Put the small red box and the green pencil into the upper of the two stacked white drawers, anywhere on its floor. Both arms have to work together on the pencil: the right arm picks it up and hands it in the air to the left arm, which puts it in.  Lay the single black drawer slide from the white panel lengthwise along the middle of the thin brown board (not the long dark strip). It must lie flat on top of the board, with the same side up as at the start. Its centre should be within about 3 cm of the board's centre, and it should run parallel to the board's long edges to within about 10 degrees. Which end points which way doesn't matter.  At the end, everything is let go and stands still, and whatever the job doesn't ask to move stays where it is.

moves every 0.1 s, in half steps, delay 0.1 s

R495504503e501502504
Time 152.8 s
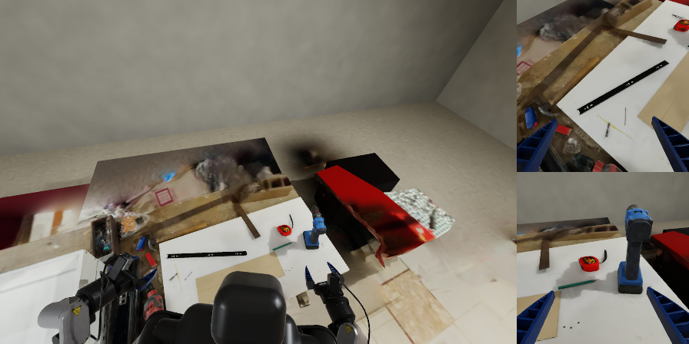C547 R580757346481525595598503519102e560743222 L397730334536559572589502454102e391724233

R486514514498494498500e506508515
R469530532496486497500e515518535
R450542547497478495500e522526552
R432550560495470493500e524530569
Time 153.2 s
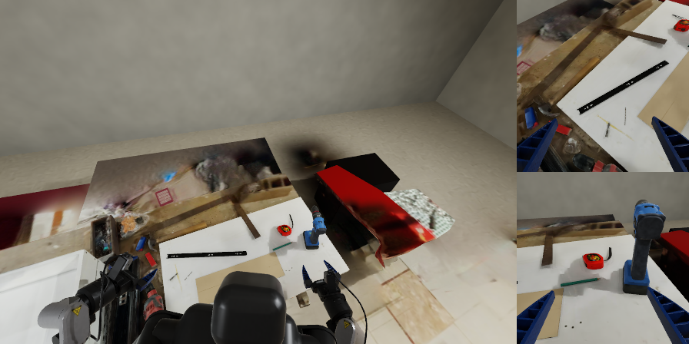C547 R576761349476527593597501525102e561745226 L397730334536559572589502454102e391724233

R414558570494464489500e527532585
R401560576492458485500e529528600
R389562574491452480500e529522612
R385560573492448474500e527514622
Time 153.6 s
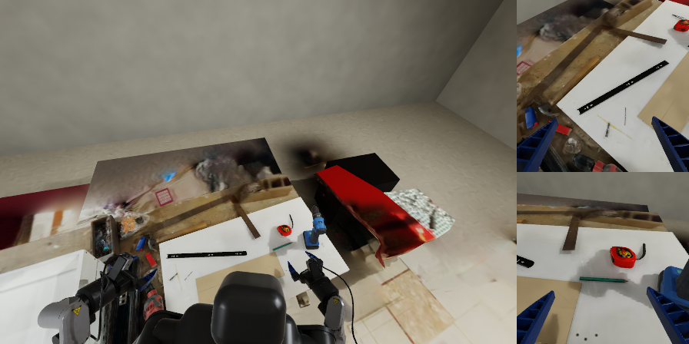C547 R558774362455536582586494550102e567751243 L397730334536559572589502454102e391724233

R387558565493446469500e522504629
R398556557491444464500e519492635
R415552551490444458500e515480636
R440544547491446452500e511466635
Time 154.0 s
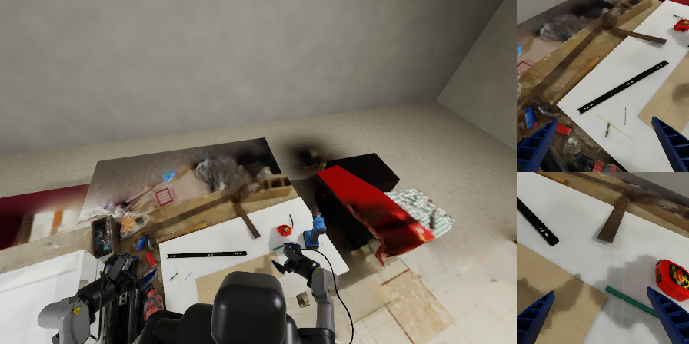C547 R538788374439555557558481579102e571751268 L397730334536559572589502454102e391724233

R463534541494448450500e506456627
R492524537494454450500e502448618
R516512537492460450500e500442605
R535500536494466450500e497438595
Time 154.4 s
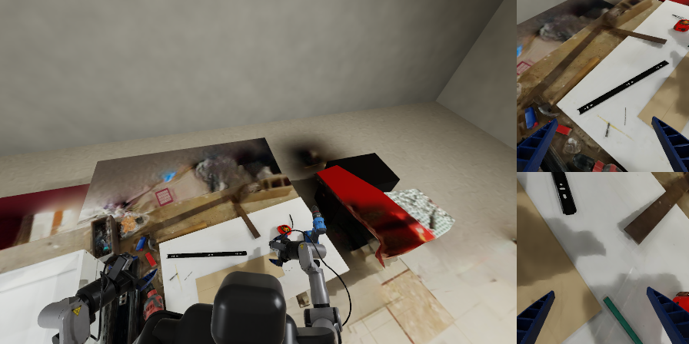C547 R533795381447578533519473594102e572742292 L397730334536559572589502454102e391724233

R547488536495472453500e496438578
R552484530494480459500e494444564
R549478526495484467500e492452549
R537480520498490475500e495464534
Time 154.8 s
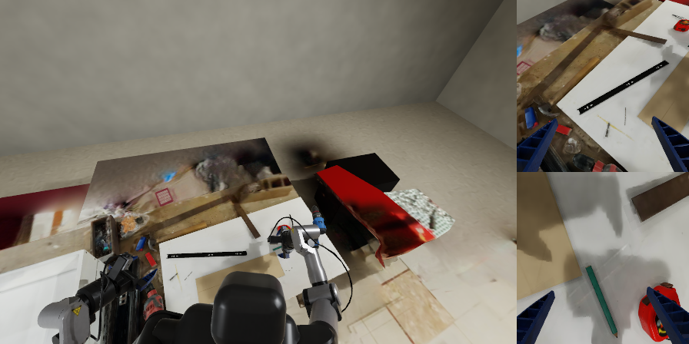C547 R542794387470593521493476597102e571731307 L397730334536559572589502454102e391724233

R524486514498494486500e497478520
R512494504499498494500e499490508
hold
hold
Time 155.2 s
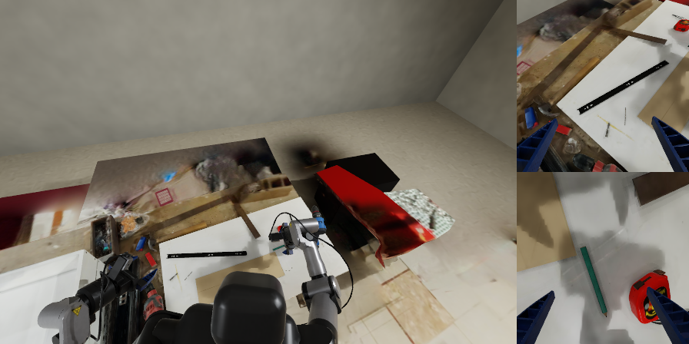C547 R546791390477595519487477597102e570727311 L397730334536559572589502454102e391724233

hold
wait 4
R492514499497496493500e487498506
R477544492492488476500e456494521
R461564490491480456500e420486534
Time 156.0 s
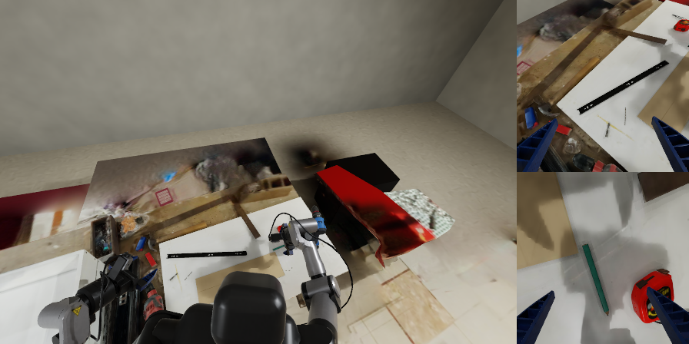C547 R547794389482597517485480597102e568726312 L397730334536559572589502454102e391724233

R464556494493472442500e401478535
R481530505497470443500e404472531
R494506511500480460500e432478520
R497498508501492482500e469488507
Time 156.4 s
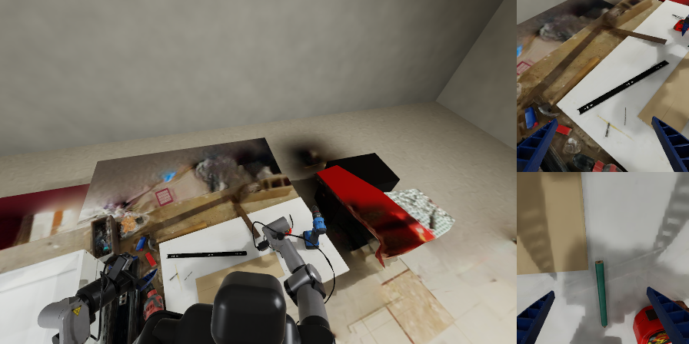C547 R542804388516598513463493593102e552723318 L397730334536559572589502454102e391724233

hold
hold
hold
hold
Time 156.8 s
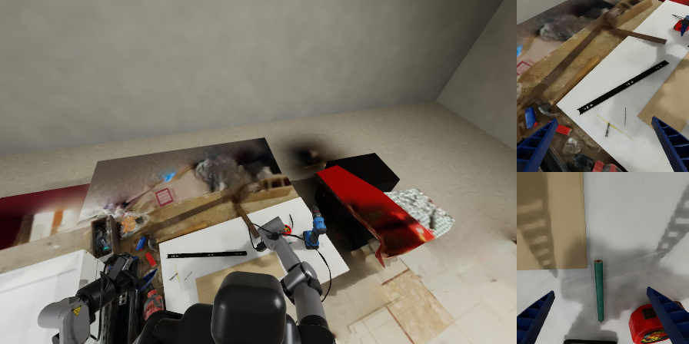C547 R542803389521597514461495592102e549722319 L397730334536559572589502454102e391724233

hold
L499504504e499502504
L498512512500502498500e498510512
L500526526501504494500e498522528
L502542541502508490500e497532542
L512556552500512490500e497540556
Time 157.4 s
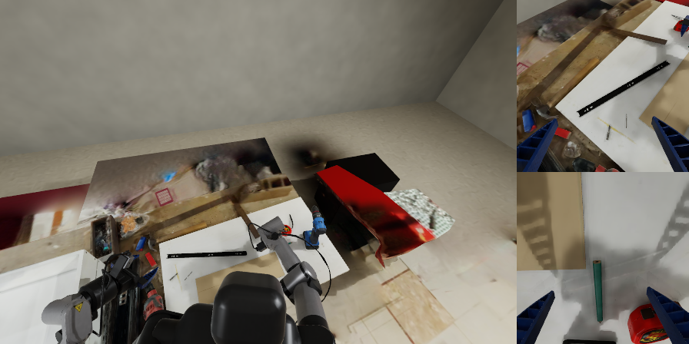C547 R542803389521597514461495592102e549722319 L397734338538558572588501453102e391727237

L522570564498514490500e499544569
L539584575495520491500e501544581
L557596578493524493500e506542592
L576602581490530496500e510540601
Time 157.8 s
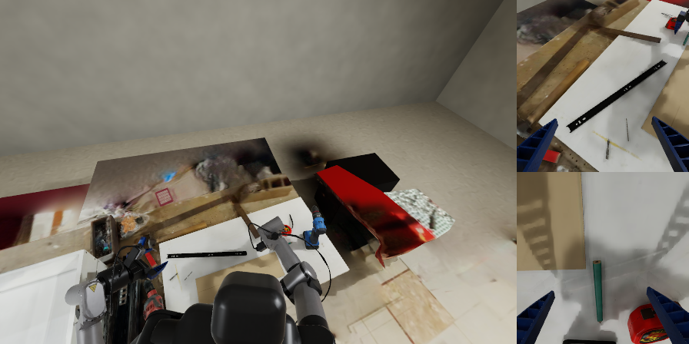C547 R542803389520597514461495592102e549722319 L402750351549557565582495443102e391735251

L595608578490536502500e515532608
L606608571489540508500e519524612
L612606560488542514500e525514613
L612600550487546520500e527506614
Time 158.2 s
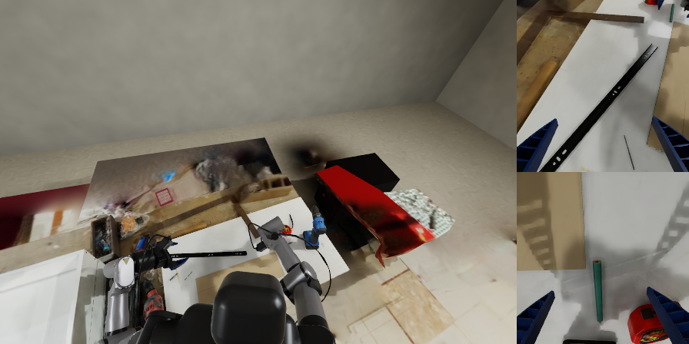C547 R542803389520597514461495592102e549722319 L420772366561564547565493424102e394741272

L602594536488548524500e531496610
L585584527491548531500e532488604
L566576520493546533500e532482594
L546564515492544535500e531476586
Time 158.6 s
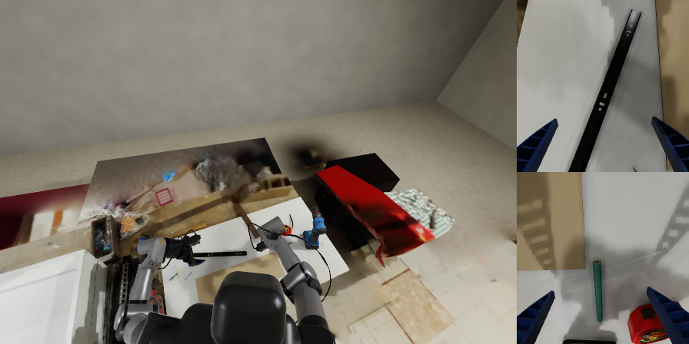C547 R542803389520597514461495592102e549722319 L438792373558579521538497407102e400740293

L522552512494538536500e529474573
L508538513497532532500e527474561
L496528512498526526500e523478548
L493518509499520520500e517482535
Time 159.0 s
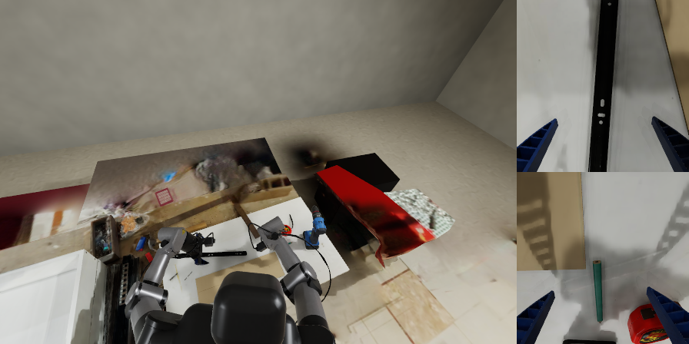C547 R542803389520597514461495592102e549722319 L442802375541591506513500401102e406736307

L495510505498510512500e509488520
L498504502499504506500e505494509
hold
hold
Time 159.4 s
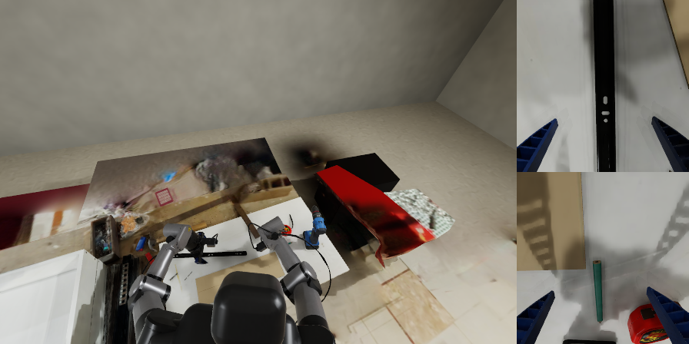C547 R542803389520597514461495592102e549722319 L442804377534594503506500400102e408734311

hold
hold
R500504498500500500460 L498502500500500500460
R500506498500498500460 L500504500500500500460
R500508498498498500460 L500506500500500500460
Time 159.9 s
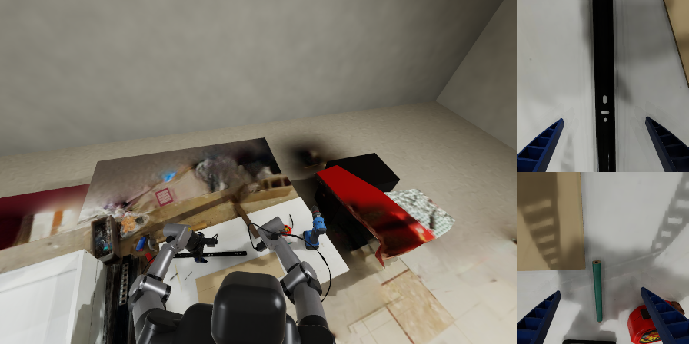C547 R542803389520597514461495592079e549722319 L442804376534594502506500400079e407733311

R500508498498500500460 L500508500500500500475e483482505
R500504498500500500467 L500508498498500500487e479476507
R500504500500500500483e509490506 L492508497
R502506498498500500495e509486507 L498506500
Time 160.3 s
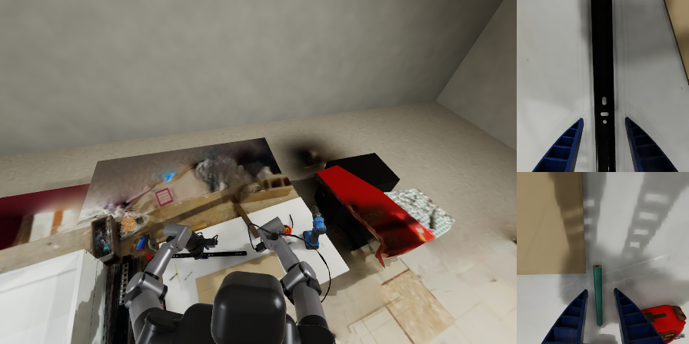C547 R541805389519597513461495592027e548721319 L442805376534594502505500400045e405731312

R514502502 L500506502
R506504501 L500506502500502500500e489484506
R502506498500498498500 L500506500e485480506
R500504498 L494504499
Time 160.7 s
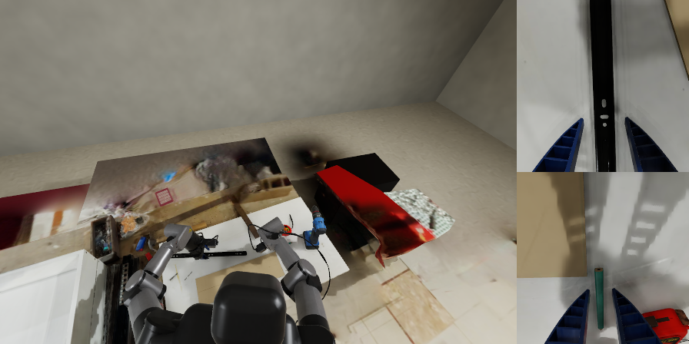C547 R542806389520597513460496592025e548720320 L442806376534594501505500400045e405730312

R500506498e499490504 L498506500
R500508498e499488506 L500506502
R512502504 L500508502
R508504501 L502508500e491486505
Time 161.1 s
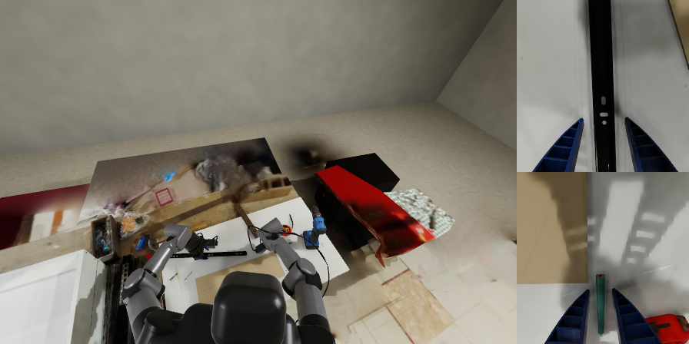C547 R541807388520597513460496591025e549719320 L442807376534594501505500400045e404728313

R504506501 L500506500e489484504
R502508500 L494506501
R500508500 L498506502
R500508498 L500508500
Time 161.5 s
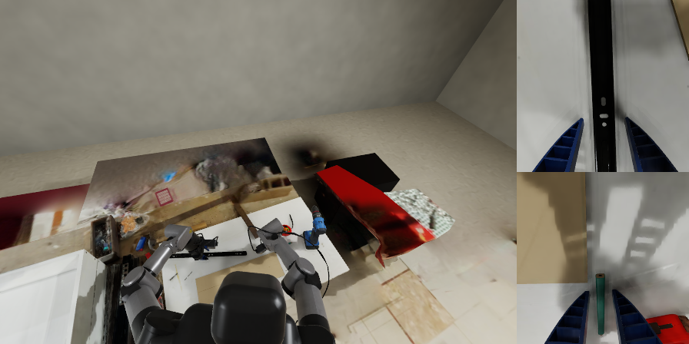C547 R542808389521597513460496591025e548719320 L442808376534594501504500400045e403726314

R500510498 L502508500
R500500500 L500500500
R500500500
hold
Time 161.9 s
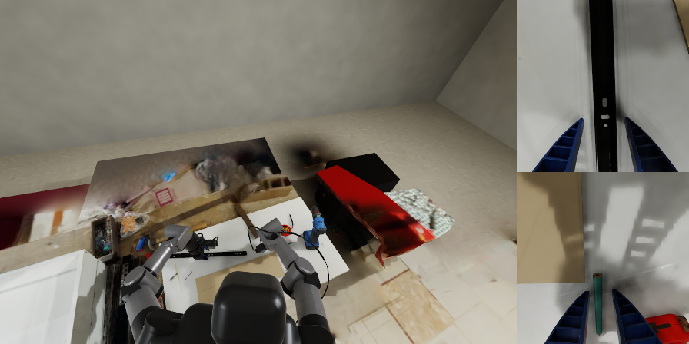C547 R542808389521597514460496591025e547718321 L442808377534594501505500400045e403727314

hold
hold
hold
R500502500500500500476 L500500500500500500460
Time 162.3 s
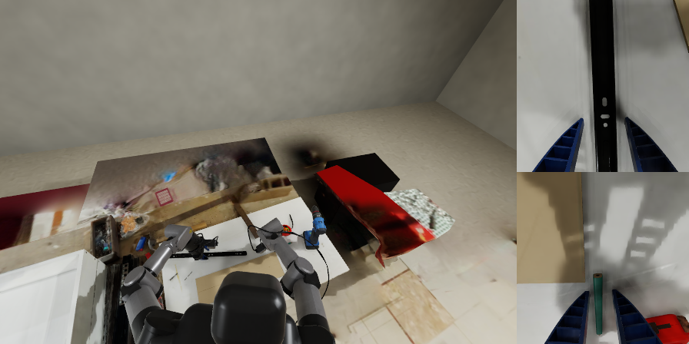C547 R542808389521597513460496591025e547718321 L442808377534594501505500400045e403727314

R500500500500500500476 L500500500500500500460
R498500500500500500488 L500500500500500500469
R498500500500500500492 L500500500500500500477
R498500498500500500492 L500500500500500500477
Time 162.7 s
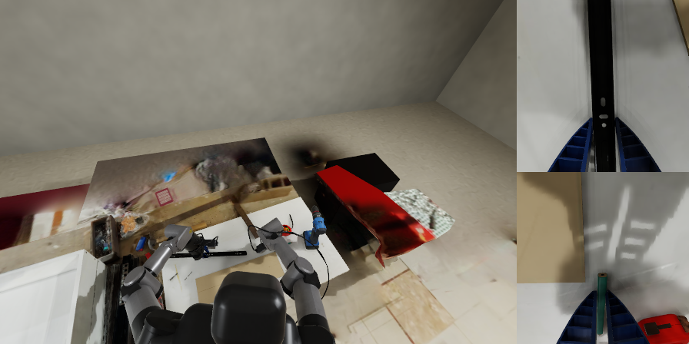C547 R542808389521597513460496591009e547718321 L442808376534594501505500400024e403727314

R500500500500500500492 L500500500500500500477
R502494500 L500496502
R502486500 L500490502
R503470494502504502492 L509478497
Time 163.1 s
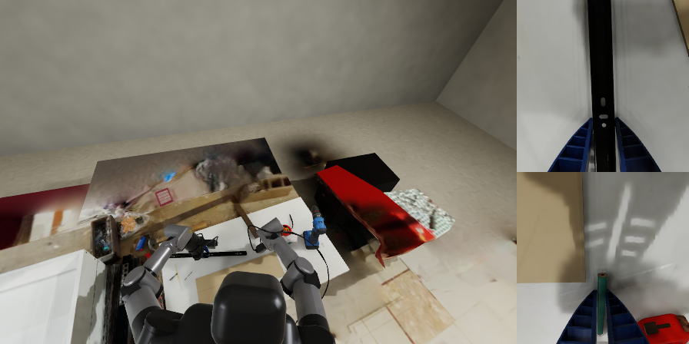C547 R542807389521597513460496591009e548718320 L441808376534594501505499400024e403726314

R506458487503506507492 L517466495
R517444472504516513492 L537458482502494500490e471478491
R523436459505524519492e616486484 L553452472502490500490e467476489
R525432455505526521492e625456487 L562452463502494500490
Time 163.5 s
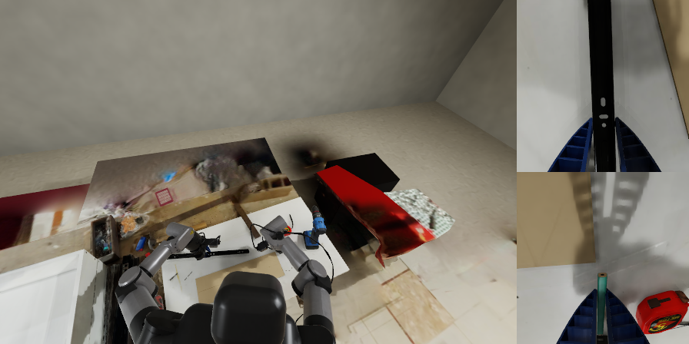C547 R543798385515598513470492595009e561719319 L447801374533594503509499400024e399724313

R537430455504526515492 L560452463502494500490
R528438464504522513492 L552460468500494500490
R523452469504516513492 L543468474500496500490e491476507
R513476480501508506492 L522482489e493478509
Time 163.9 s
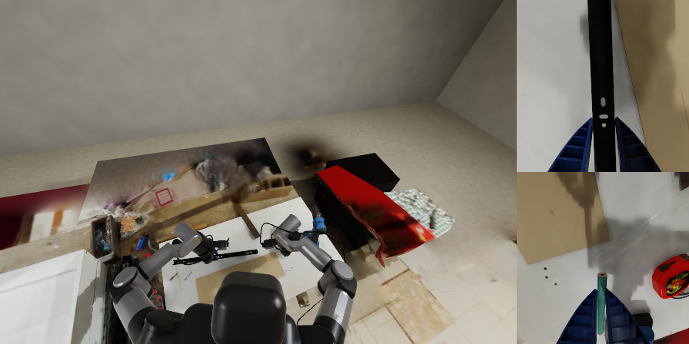C547 R547785376504599514489487599009e581711316 L458792366533594504515499401024e396722311

R507492493e514486498 L508490499
hold
hold
hold
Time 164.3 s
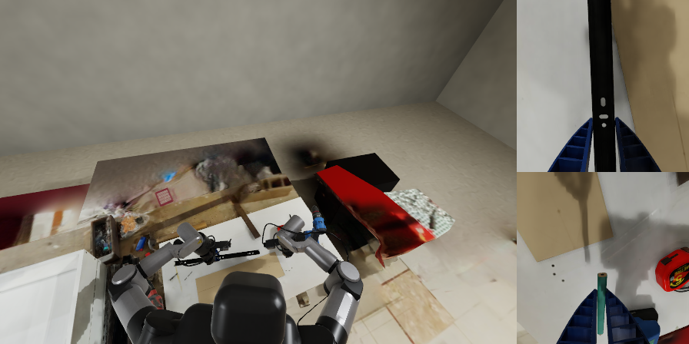C547 R548783374503599513492487599009e585709314 L460791365533594505515500401024e396719312

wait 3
L507506495e502506498
L525526480498496502490e512522498
L553546460495490503490e527542496
L578556441495488505490e540556492
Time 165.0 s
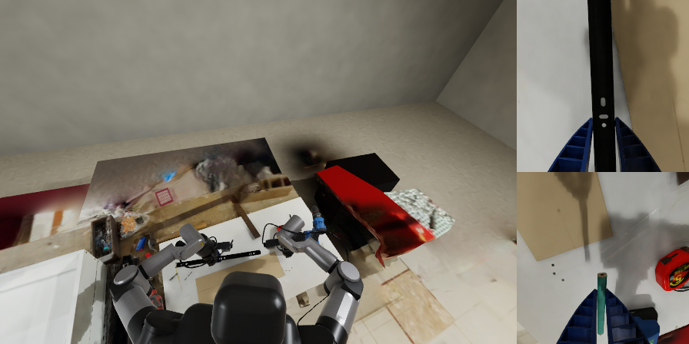C547 R549783374503599514492487599008e585709314 L463794364531595506519500402024e397722312

L593554436498488502490e548562489
L601542435500486498490e549560483
L596528442503484496490e547554483
L582512452503488494490e541542484
